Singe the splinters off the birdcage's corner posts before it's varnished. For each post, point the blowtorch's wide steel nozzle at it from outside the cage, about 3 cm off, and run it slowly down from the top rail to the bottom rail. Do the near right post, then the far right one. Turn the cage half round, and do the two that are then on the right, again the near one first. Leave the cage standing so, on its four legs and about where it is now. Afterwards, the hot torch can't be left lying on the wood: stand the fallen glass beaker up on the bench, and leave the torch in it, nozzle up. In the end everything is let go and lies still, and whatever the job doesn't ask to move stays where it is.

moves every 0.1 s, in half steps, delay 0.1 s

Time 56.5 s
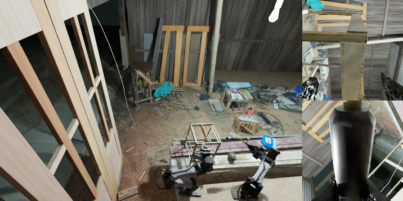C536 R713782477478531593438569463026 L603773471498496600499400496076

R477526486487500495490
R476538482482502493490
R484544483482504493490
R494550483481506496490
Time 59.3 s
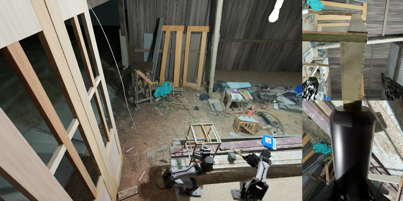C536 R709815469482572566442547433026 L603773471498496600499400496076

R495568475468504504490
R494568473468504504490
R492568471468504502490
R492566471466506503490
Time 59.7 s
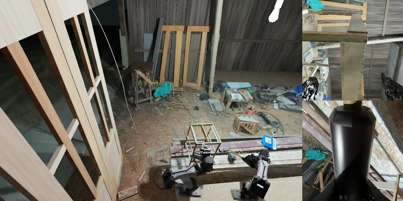C536 R709820469482578560443541429026 L603773471498496600499400496076

R492566471466506505490
R494566469464508505490
R493566467464508505490
R491566463462508504490
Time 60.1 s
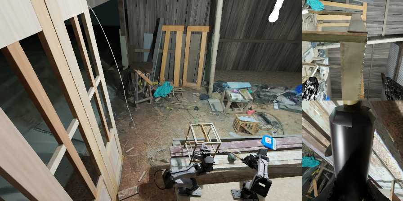C536 R709824469482583552443534426026 L603773471498496600499400496076

R490566461462508504490
R492566459460508504490
R491566457458510504490
R491564455458510504490
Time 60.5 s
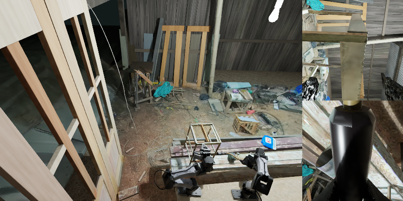C536 R709829468482588543442526423026 L603773471498496600499400496076

R491562453458510504490
R490560451458510502490
R490558449456510503490
R489556447456510503490
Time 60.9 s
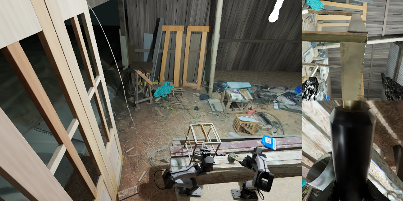C536 R708834467482593533441517421026 L603773471498496600499400496076

R489552445455510501490
R489548445455510499490
R489544445455510499490
R491540445454510497490
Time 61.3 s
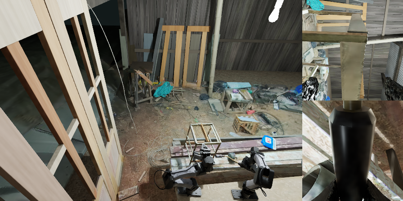C536 R707839466482596523439507421026 L603773471498496600499400496076

R505526436452514495490
R518510427452518495490
R538472417456520495490
R551442408460522496490
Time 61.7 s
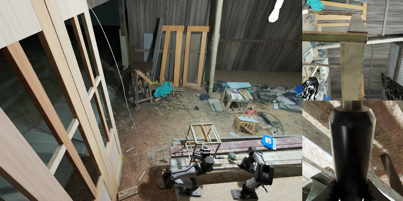C536 R708841464483598513436499424026 L603773471498496600499400496076

R553402430475516497490
R542380455489504498490
R521374494504490499490
R507382523513484504490
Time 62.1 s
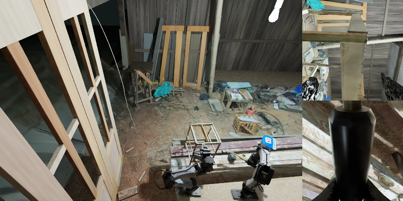C536 R721819465493597521427510432026 L603773471498496600499400496076

R491398549518482509490
R486406570523482512490
R480412586527482511490
R479412598531482512490
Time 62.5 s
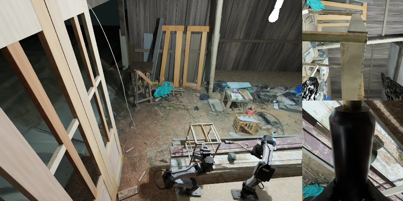C536 R724799479492592539432524430026 L603773471498496600499400496076

R471416612533480512490
R471416620535480513490
R467420631537482513490
R465420642539482513490
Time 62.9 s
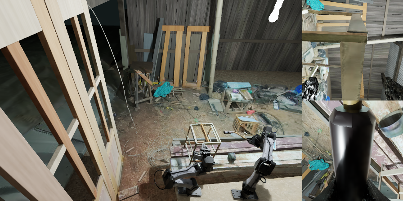C536 R722784499484582555440536429026 L603773471498496600499400496076

R455434644537482513490
R449446643533482512490
R451472610522486508490
R457490582513490505490
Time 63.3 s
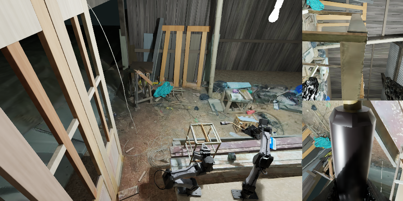C536 R715776520474571566447546429026 L603773471498496600499400496076

R475498546507496503490
R491494526507500503490
R499490516506502501490
R501490514506502501490
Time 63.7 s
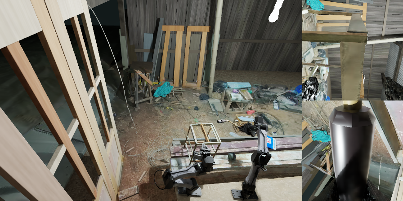C536 R712777525472571565448546428026 L603773471498496600499400496076

R501490514506502501490
R501494514506502501490
R500496512
R500498510
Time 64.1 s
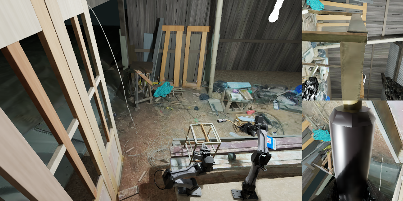C536 R712776525472569567448547429026 L603773471498496600499400496076

R499502504
R498504500
R498506498
R498508498
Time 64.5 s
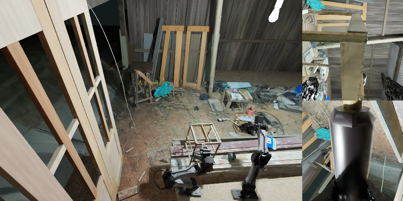C536 R712775526473568568448549430026 L603773471498496600499400496076

R498508498
R498506498
hold
hold
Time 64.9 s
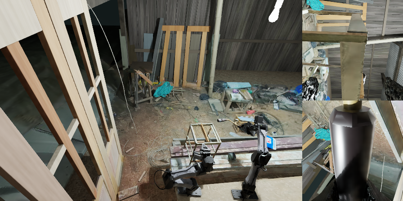C536 R712776526472568567448548430026 L603773471498496600499400496076

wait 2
R505496505502498502490
R508492511505496505490
R497502515502494502490
R485512517499492496490
R484522513495492493490
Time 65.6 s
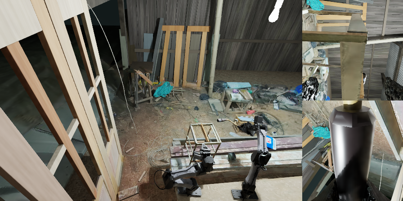C536 R711777527469568566448546428026 L603773471498496600499400496076

R486528511490492490490
R493534507488494490490
R504540501485498489490
R511540492484500489490
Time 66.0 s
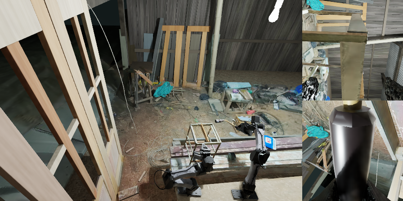C536 R707781530467571563451544425026 L603773471498496600499400496076

R512540489483500487490
R510546488482498489490
R508552488479498488490
R508556488478498490490
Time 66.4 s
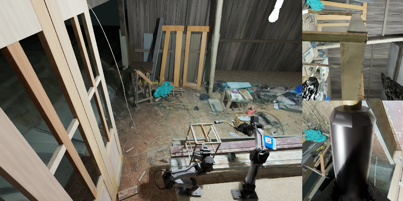C536 R708784530469573560452542423026 L603773471498496600499400496076

R507558486476498491490
R507560486476498491490
R507562484474498491490
R507560482476498491490
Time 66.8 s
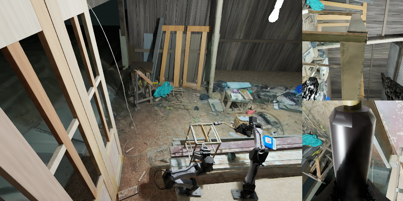C536 R708789531470577556453539421026 L603773471498496600499400496076

R506560480474498491490
R506560480474498491490
R506562480474498491490
R506562480474498491490
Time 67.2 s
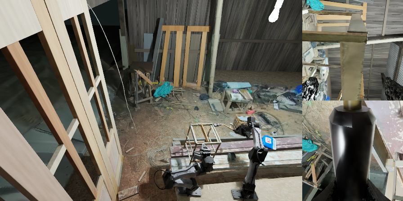C536 R708794531470580551453535419026 L603773471498496600499400496076

R506560478474498491490
R506560478474498491490
R505564476472496491490
R505564476472496491490
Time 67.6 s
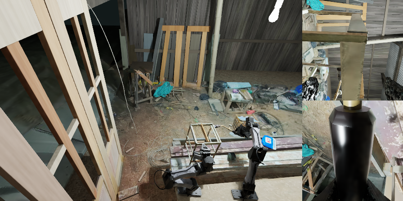C536 R707799531472584547454531417026 L603773471498496600499400496076

R507564474472496491490
R507564474472496491490
R505562473472496491490
R505562473472496491490
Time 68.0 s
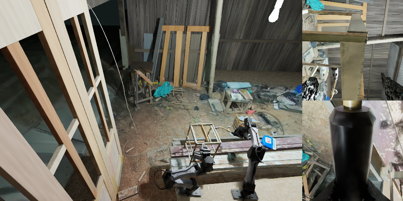C536 R707804532473586542454527415026 L603773471498496600499400496076

R504564471470496492490
R504564471470496492490
R506566468470496492490
R506564468470496492490
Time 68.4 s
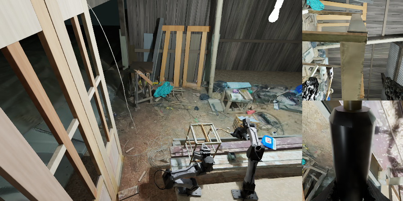C536 R707810533473589537455523414026 L603773471498496600499400496076

R506562468470496492490
R504562469470496492490
R504562469470496492490
R503560467472496491490
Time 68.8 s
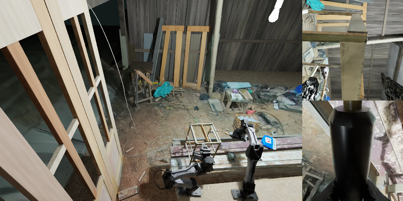C536 R707816533474591532455519412026 L603773471498496600499400496076

R505558466472496491490
R505560466472496491490
R508562470472496491490
R508564468470496492490
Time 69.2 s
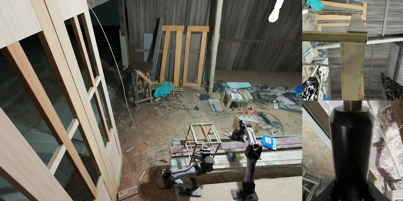C536 R706821533475593528456515411026 L603773471498496600499400496076

R506564468470496492490
R506562468472496491490
R506556468474496491490
R506556468474496493490
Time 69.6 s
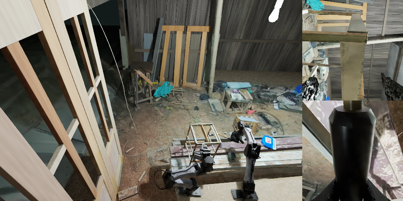C536 R706827533476594523457510410026 L603773471498496600499400496076

R508558470474496493490
R508562468472496493490
R508564468472496491490
R505560466474496491490
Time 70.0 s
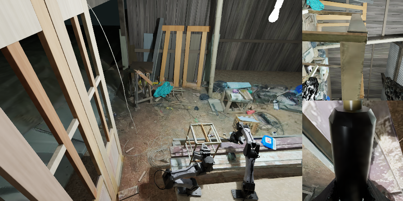C536 R706833534476595519457508410026 L603773471498496600499400496076

R503554467473494489490
R505550466475494489490
R506550468475496487490
R520546469477496488490 L513498495500506500500
